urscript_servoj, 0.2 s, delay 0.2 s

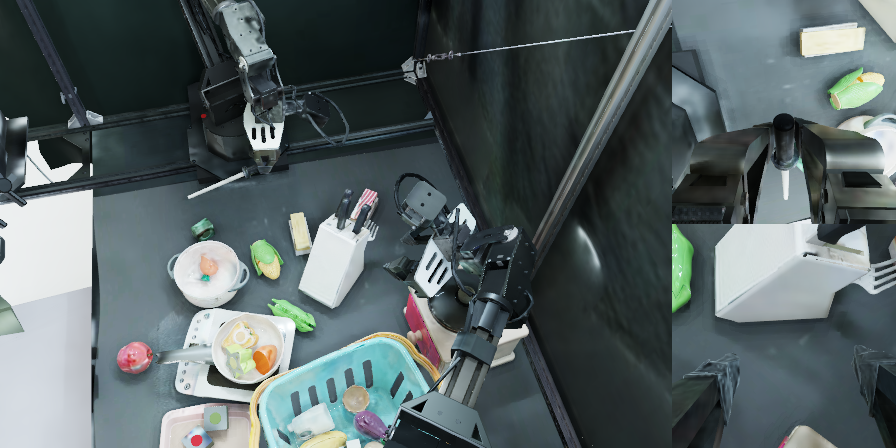R joints -40 34 -29 -132 -83 91, 214 41 184, -53 50 -68, 71 71 -3, 47. L joints 20 -38 52 -5 68 -64, 39 297 140, -4 -16 -99, -9 -98 16, 11. Camera 13 -418 1034, 12 53 -84, 98 -22 0
servoj([-0.6960, 0.5980, -0.5114, -2.3037, -1.4522, 1.5853]) # right
rq_move(52) # right
servoj([0.3483, -0.6693, 0.9077, -0.0854, 1.1934, -1.1135]) # left
rq_move(207) # left

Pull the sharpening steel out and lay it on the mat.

servoj([-0.7092, 0.5702, -0.5124, -2.2952, -1.4482, 1.5866]) # right
rq_move(56) # right
servoj([0.4432, -0.4163, 1.0340, -0.2541, 1.0351, -0.9206]) # left
rq_move(255) # left
